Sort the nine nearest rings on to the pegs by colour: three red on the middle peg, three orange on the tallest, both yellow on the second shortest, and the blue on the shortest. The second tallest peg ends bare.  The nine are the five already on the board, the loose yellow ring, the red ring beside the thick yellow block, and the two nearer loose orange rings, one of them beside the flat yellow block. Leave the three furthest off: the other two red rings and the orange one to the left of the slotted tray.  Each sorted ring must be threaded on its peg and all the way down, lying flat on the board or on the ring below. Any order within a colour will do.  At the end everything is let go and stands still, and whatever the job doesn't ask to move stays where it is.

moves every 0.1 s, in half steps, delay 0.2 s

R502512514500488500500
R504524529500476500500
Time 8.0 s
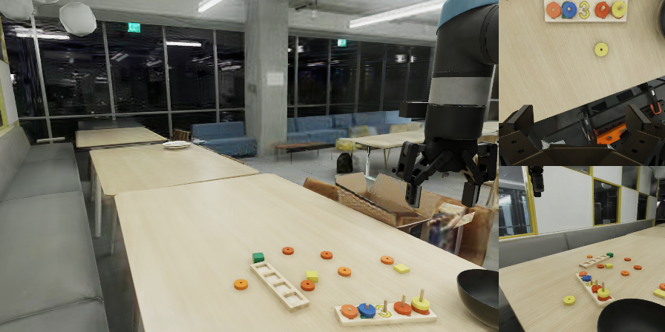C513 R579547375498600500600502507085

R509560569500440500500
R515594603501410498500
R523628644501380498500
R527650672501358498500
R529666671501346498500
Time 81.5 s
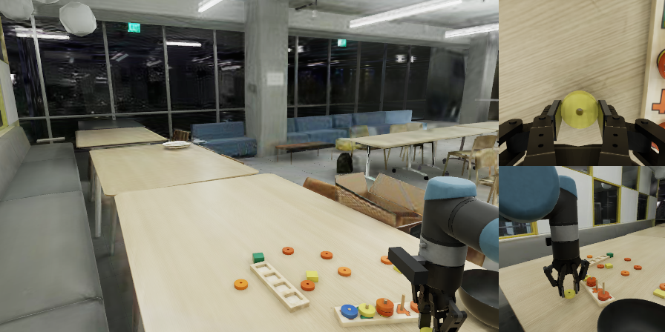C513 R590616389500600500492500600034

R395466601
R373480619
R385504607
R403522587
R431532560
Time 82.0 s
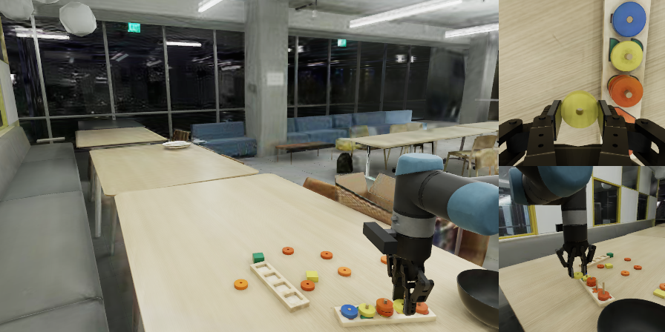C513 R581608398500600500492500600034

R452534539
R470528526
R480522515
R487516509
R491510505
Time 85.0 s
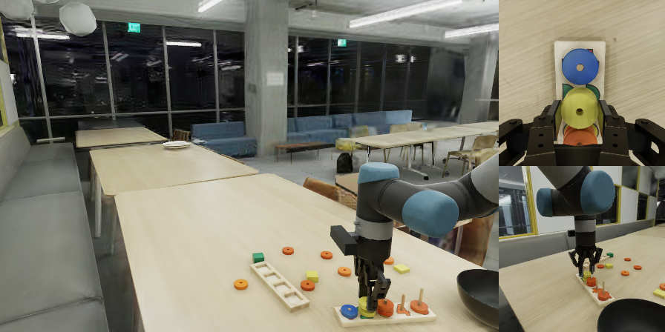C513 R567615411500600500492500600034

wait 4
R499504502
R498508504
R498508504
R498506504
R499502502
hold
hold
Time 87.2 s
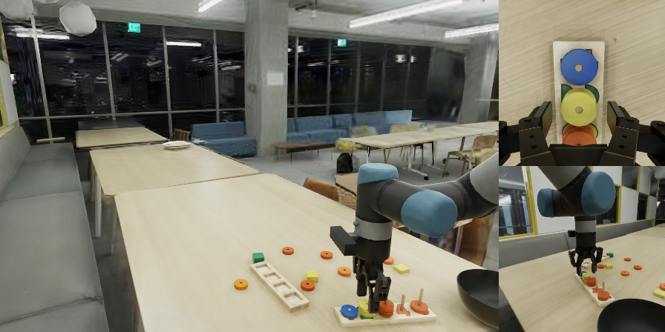C513 R567615411500600499490501600052

R396470603502396501500
R376482625500392500500
R374490626500412500500
R375496622500432500500
R400508599500454500500
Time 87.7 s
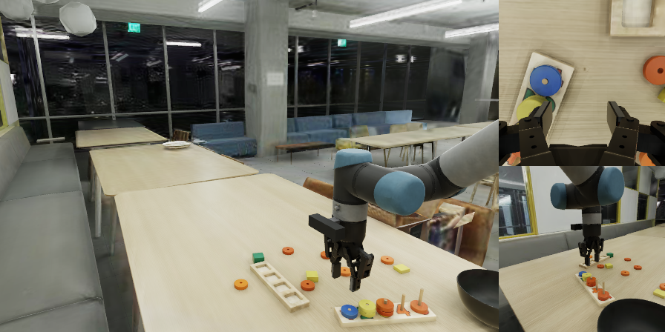C513 R555610424500600500450500587052

R423518574500470500500
R447520550500482500500
R465520532500490500500
R480516519
R486512511
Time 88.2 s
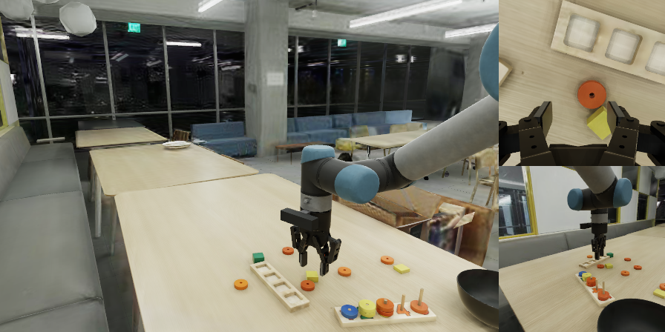C513 R541611438500600500430500572052

R493508506
R496506503
R497504501
hold
hold
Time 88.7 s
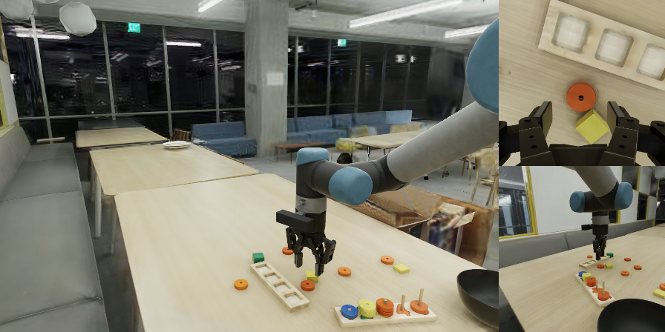C513 R539612440500600500429500571052

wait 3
R502508501
R503516504
R503536504
R504554502
R504556500
R504554500
R505542498
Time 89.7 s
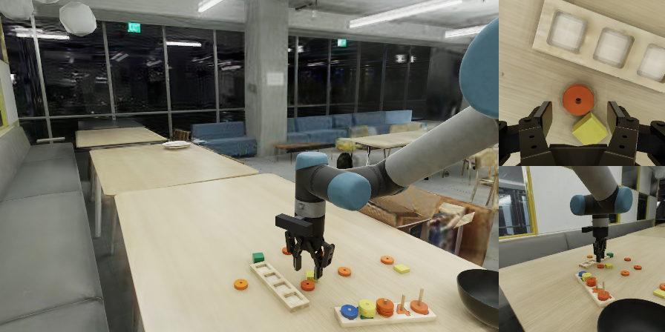C513 R539615440500600500429500570052

R505532498
R505524498
R505518498
R505512498
R505508498
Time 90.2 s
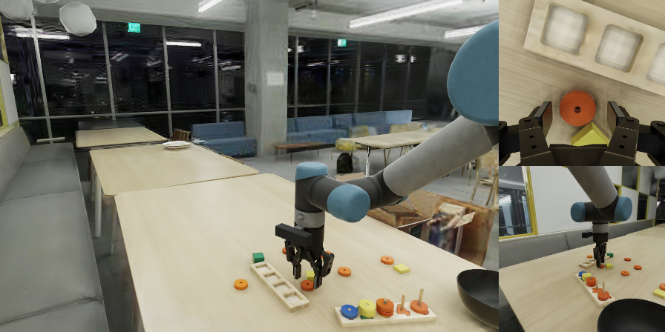C513 R539621440500600500429499570052

R505506498
R505506498
R504504497
R503502499
hold
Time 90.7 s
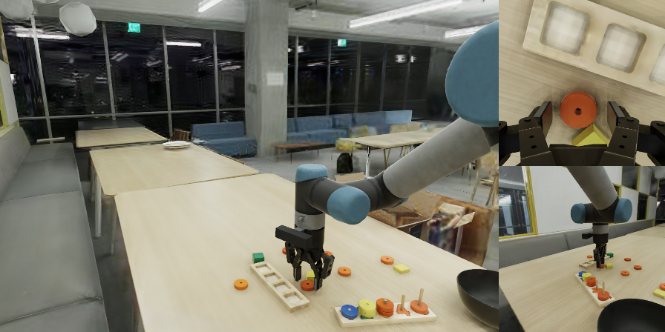C513 R539622440500600500429500570052

hold
hold
R500500500500500500460
R500500500500500500460
R500500500500500500460
R500500500500500500460
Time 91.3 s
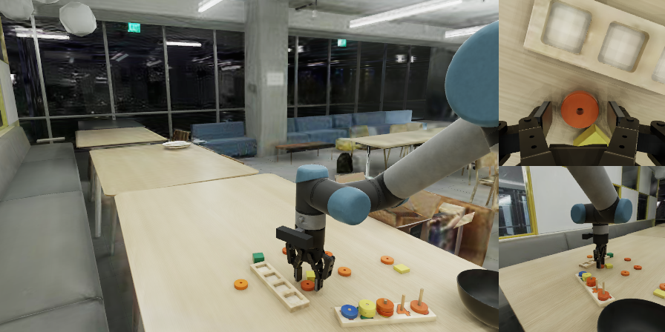C513 R539623440500600500429500571052

R500500500500500500463
R500498500500500500467
R500490500500500500467
R500480500500500500467
R500454500
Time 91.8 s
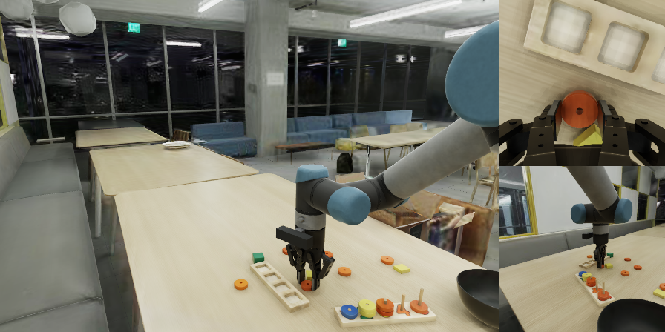C513 R539623440500600500429500571034

R499428502
R498408504
R498394504
R509408495502512501490
R519424487502524501490
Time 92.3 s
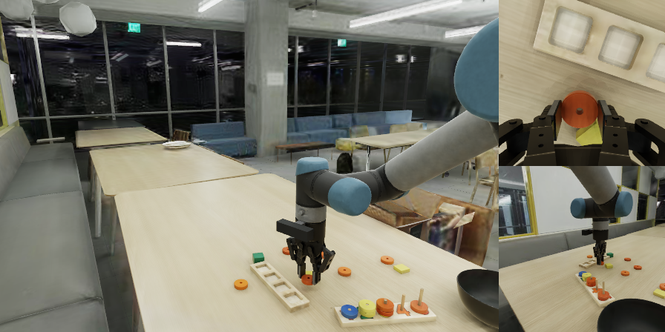C513 R539617440500600499429501571034

R553446463502558501490
R582462439502590501490
R616474414502602501490
R640482396502606501490
R654488385502586501490
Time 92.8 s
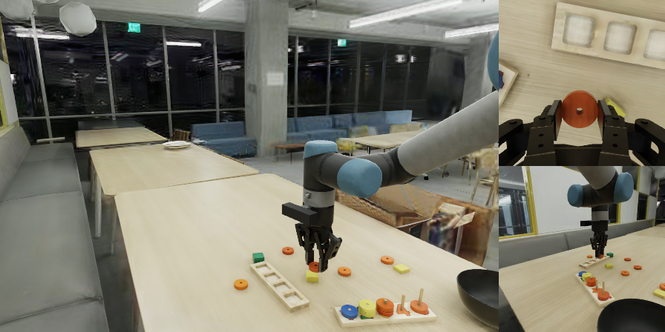C513 R545607436500600499445501584034

R662492378502566501490
R645506392502546501490
R622520407502530501490
R590524432502518501490
R563526452502510501490
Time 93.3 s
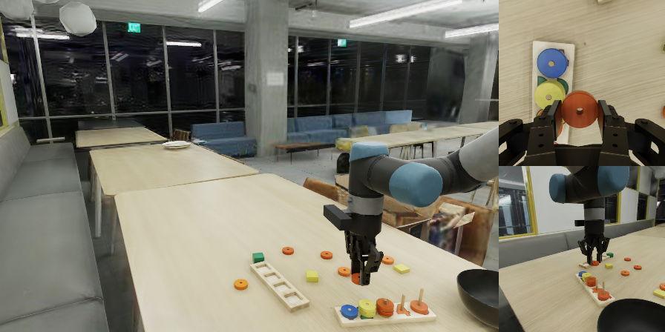C513 R567606419500600499485501599034

R541520471503506499490
R525514481
R514508489
R509502495
R504498500
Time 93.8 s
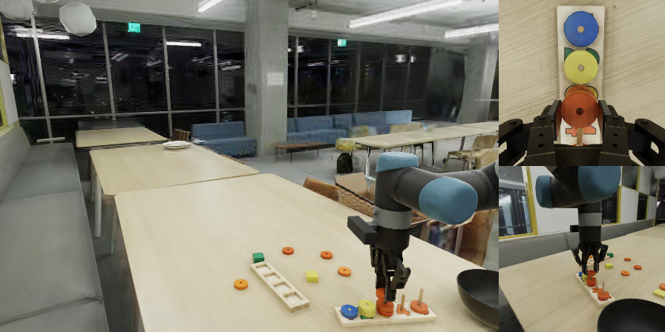C513 R577610411500600499491501600034

R502496501
R501496503
R501496503
R501496503
hold
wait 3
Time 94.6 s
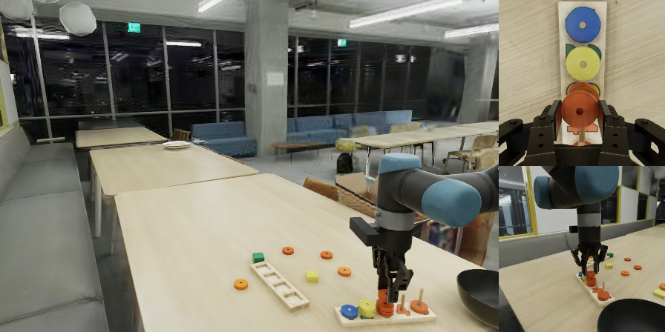C513 R578610411500600500491500600034

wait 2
R498502499
R498504499
R498506499
R498510499
R498510499
R498512499
R498512499
R498512499
R498512499
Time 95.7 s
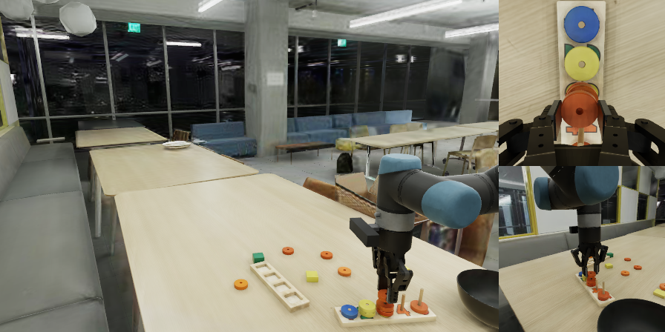C513 R578611411500600501491499600034

R498512499
R499512497
R499510497
R499508497
R499506497
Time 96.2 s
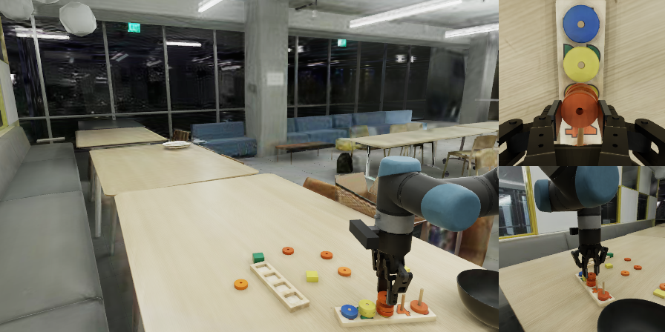C513 R578612411500600501491499600034

R498506499
R498504499
hold
hold
hold
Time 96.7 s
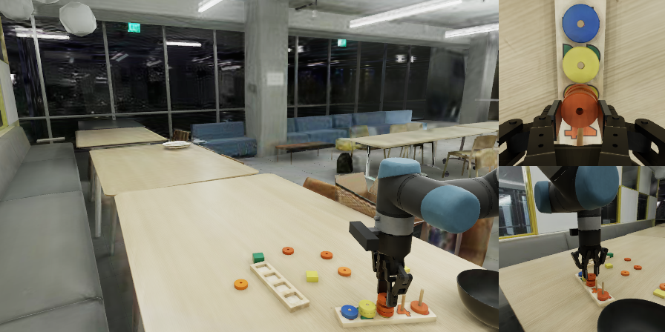C513 R578613411500600501491499600034

hold
hold
R501502503
R500504504
R500504504
R500502504
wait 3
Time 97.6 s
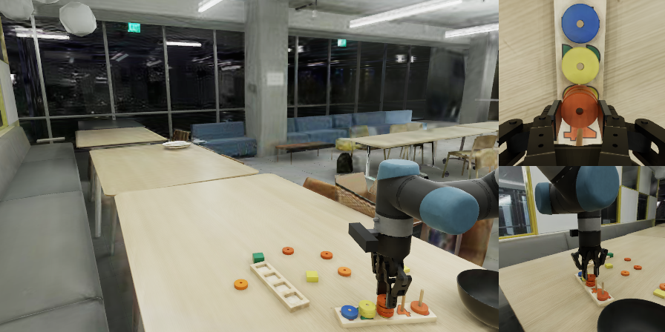C513 R578614411500600500491500600034

hold
R501500503500500500519
R499500502500500500519
R500500500499500502519
R500500500499500502519
R500490500500500500512
R501482498
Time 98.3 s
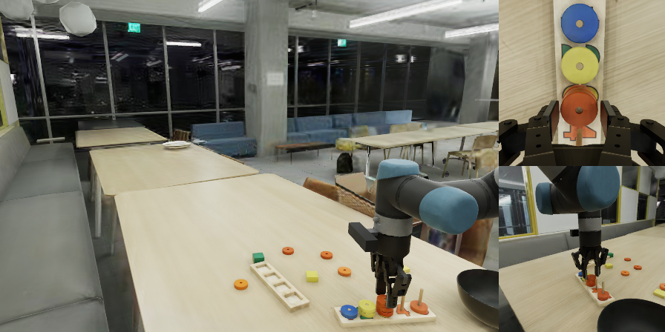C513 R578614412500600500491500600046

R497470512
R494458526
R484460566
R476464602
R466476641
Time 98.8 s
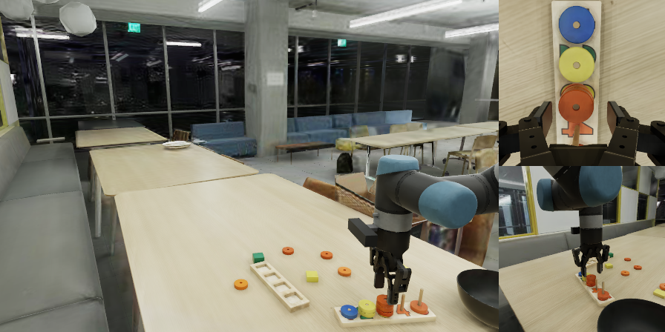C513 R577611413500600500491500600052

R460486669
R457494688
R456498696
R463512666
R470526632
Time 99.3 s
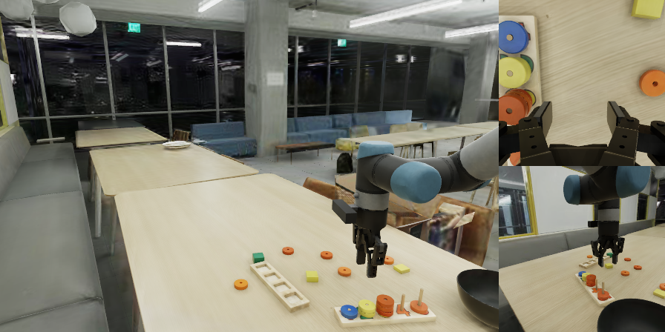C513 R572607435500600500491500600052

R479532590
R486532558
R492526536
R494520522498502499500
R498514513
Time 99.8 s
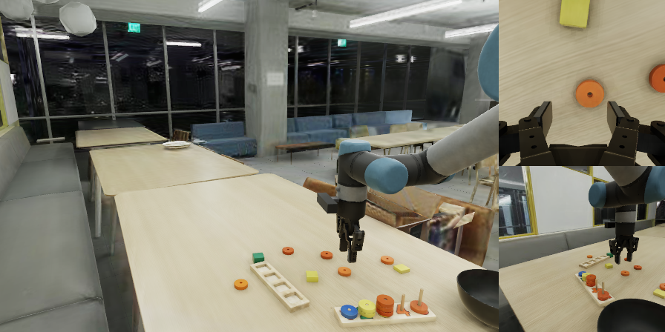C513 R568610454500600500491500600052

R499510506
R501506503
hold
hold
hold
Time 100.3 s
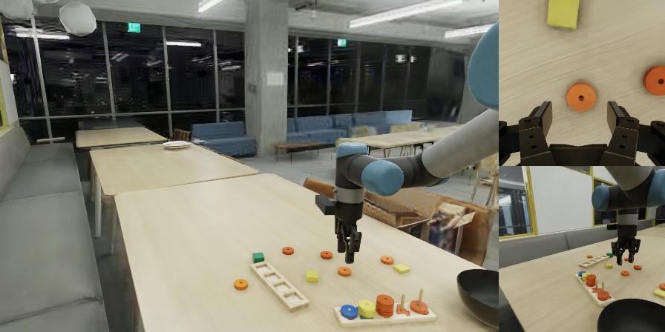C513 R567612456500600500492500600052

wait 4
R499508502
R500518504
R500538504
R501554503
R502556501
R500552500
R501540498
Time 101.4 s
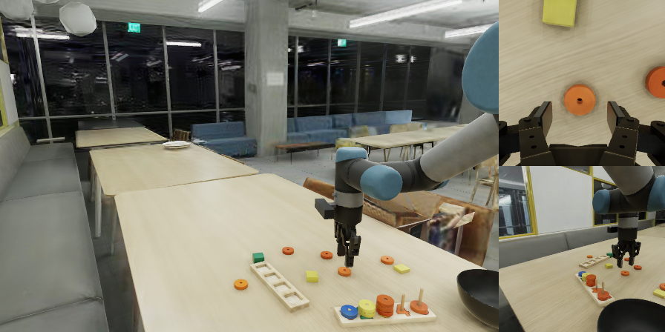C513 R567616456500600500492500600052

R501532498
R501522498
R501518498
R501512498
R501508498
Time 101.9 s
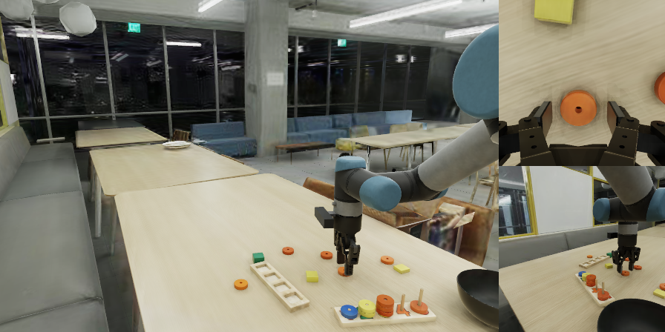C513 R567621457500600500492500600052

R501506498
R501504498
R501504498
hold
hold
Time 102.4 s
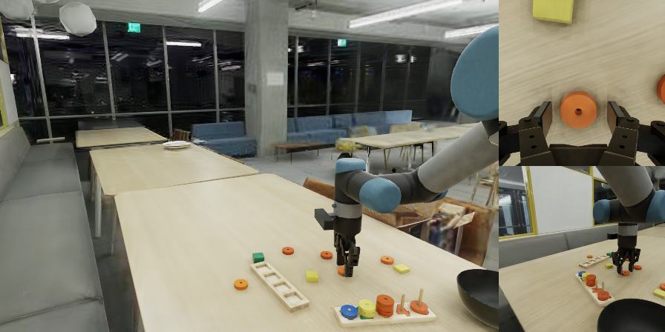C513 R567622456500600500492500600052

hold
hold
hold
R500498500500500500460
R500498500500500500460
R500498500500500500460
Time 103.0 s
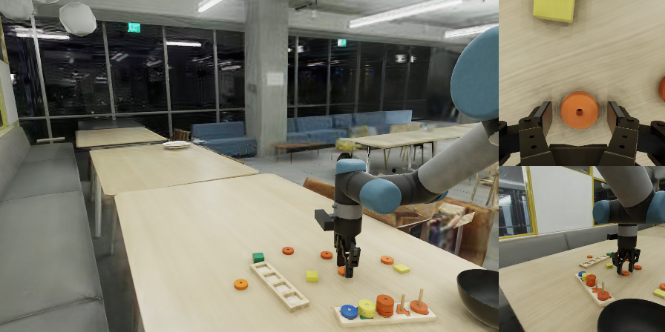C513 R568623456500600500492500600052

R500498500500500500460
R500498500500500500464
R500500500500500500466
R500490500500500500466
R500482500500500500466
